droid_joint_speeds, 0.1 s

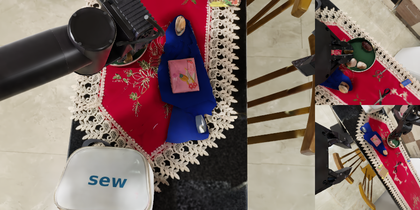R joints -109 -62 94 -106 -64 71 37, 492 -259 152, 20 27 -94, 82 -58 0, 75. L joints -90 29 -100 -86 165 -10 79, 543 117 22, 15 12 -98, 63 -78 0, 16. Camera 158 17 846, 30 3 -95, 3 -100 -2

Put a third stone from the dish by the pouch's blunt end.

[0.00, 0.00, 0.00, 0.00, 0.00, 0.00, 0.00, 0.27, 0.00, 0.01, 0.00, -0.03, -0.01, -0.02, 0.00, 0.98]
